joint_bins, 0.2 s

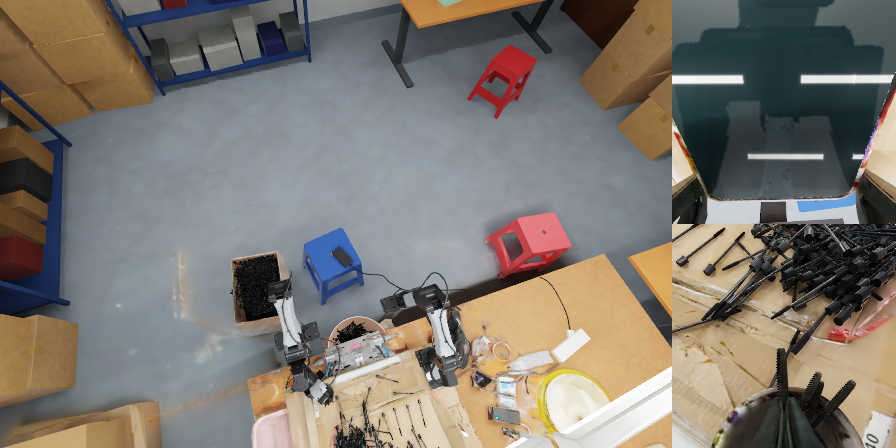R joints -2 48 27 -13 -28 -17, 282 -204 233, 75 43 -50, 49 -87 -1, 3. L joints -1 99 70 -73 2 -1, 256 258 150, -21 -4 -98, 0 -100 4, 78. Camera 236 -154 1726, -40 13 -90, 31 95 0

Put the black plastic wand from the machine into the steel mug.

127 128 128 129 126 128 0 128 128 128 128 128 128 96
